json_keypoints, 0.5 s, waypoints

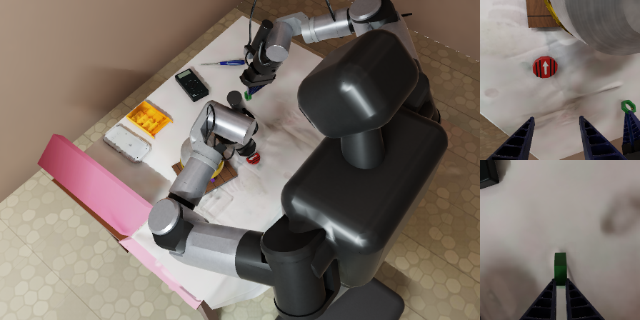R 493 -310 83, 34 9 -93, -44 -86 -25, 11. L 347 -87 165, 13 -35 -93, 94 -24 23, 46. Camera -42 415 1153, 32 -39 -86, -78 -62 -1
{"right": {"points": [451.5, -321.5, 195.4, 499.6, -296.9, 87.1, 486.0, -323.7, 79.4]}, "left": {"points": [331.0, -45.5, 276.6, 378.4, -95.0, 172.7, 315.7, -79.1, 157.7]}}

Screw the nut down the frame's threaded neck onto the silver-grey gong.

{"right": {"points": [405.7, -303.4, 201.3, 450.0, -245.0, 105.8, 444.9, -261.4, 95.5]}, "left": {"points": [331.6, -45.1, 275.9, 379.4, -94.6, 172.0, 315.4, -78.7, 157.0]}}
